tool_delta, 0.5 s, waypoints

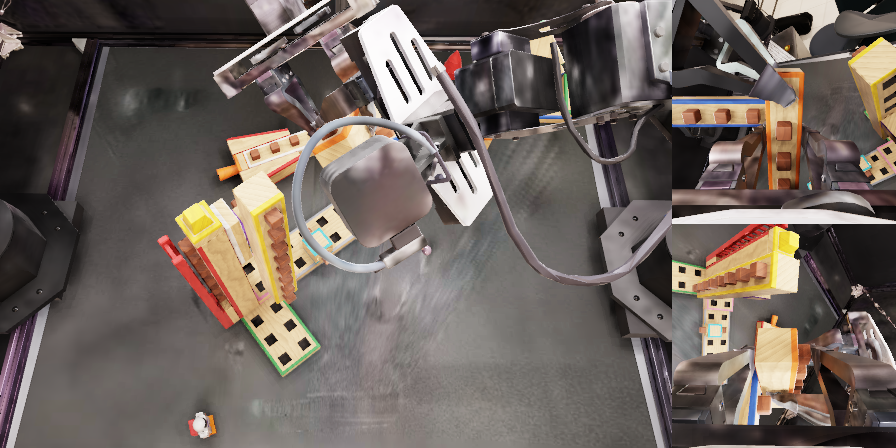R 3 368 237, -62 74 25, -53 -63 57, 43. L 14 401 272, 53 62 -58, -83 52 -19, 31. Camera 729, 0 91 41, 100 0 0

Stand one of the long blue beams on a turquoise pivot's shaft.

R500501499500501499457 L500500499500500500522
